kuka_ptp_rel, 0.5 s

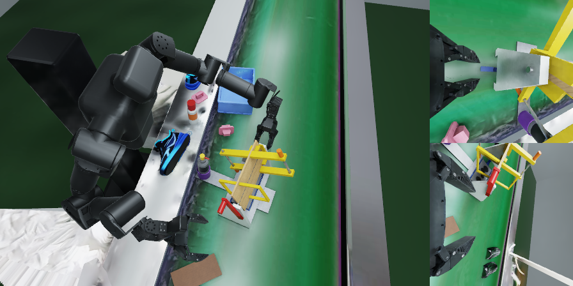R joints 24 -12 -33 -154 -2 70 43, 379 -344 225, 80 20 -57, 26 -97 2, 108. L joints -44 31 -42 -62 -18 1 -80, 510 196 44, -7 -43 -90, -99 16 -1, 45. Camera 441 -513 1197, -13 50 -86, 97 24 -1

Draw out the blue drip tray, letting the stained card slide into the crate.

L: PTP_REL {A1 -1.77, A2 -1.82, A3 -1.12, A4 3.44, A5 -0.87, A6 -1.86, A7 -0.04}
L: GRIP(45.1)
